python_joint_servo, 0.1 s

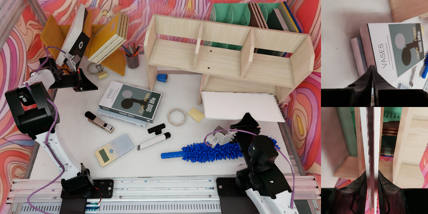R joints 18 1 11 -20 14 -86, 227 -311 185, 98 7 -18, 19 -1 98, 15. L joints 21 120 89 -41 61 23, 437 322 107, 45 -76 -47, -41 -64 65, 0. Camera -112 14 849, 50 0 -86, -1 -100 -1
right.servo_j([0.320, 0.021, 0.188, -0.353, 0.241, -1.499])
right.gripper.move(0.015)
left.servo_j([0.370, 2.103, 1.549, -0.711, 1.061, 0.398])
left.gripper.move(0.000)

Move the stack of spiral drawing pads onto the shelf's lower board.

right.servo_j([0.236, 0.022, 0.163, -0.163, 0.115, -1.539])
right.gripper.move(0.000)
left.servo_j([0.370, 2.103, 1.549, -0.714, 1.061, 0.398])
